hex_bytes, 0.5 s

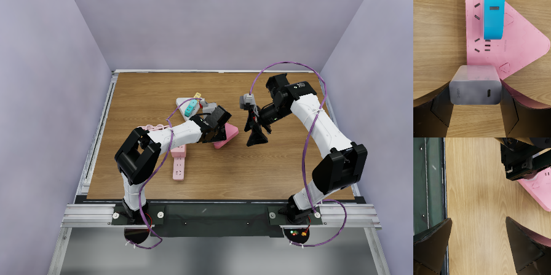R 147 725 401, -77 62 -16, 1 27 96, 70. L 35 876 480, 14 82 56, 98 -21 5, 53. Camera 940, 0 88 48, 100 0 0

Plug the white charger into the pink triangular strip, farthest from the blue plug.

80080080080080080023084E8357E47C284C7D4000
